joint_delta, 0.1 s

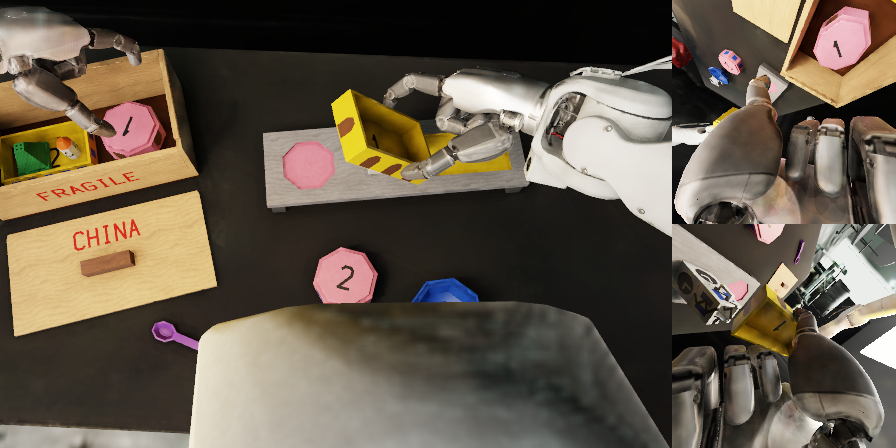R joints 96 -46 -18 89 -61 4 12, 461 -29 196, -27 69 -68, -96 -27 10, 74, tips -64 -48 202, -65 -137 202, -28 -75 100, -8 -78 93, 10 -86 82. L joints 85 -67 5 75 -98 23 24, 509 336 182, -8 -29 -95, 99 -11 -6, 89, tips -59 47 197, -60 152 197, -26 77 97, -6 79 93, 13 86 84. Camera 175 37 783, 30 2 -96, 6 -100 0

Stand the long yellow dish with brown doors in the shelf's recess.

R576497467490404567457457 L508524465471365444506503t500500500i500500500
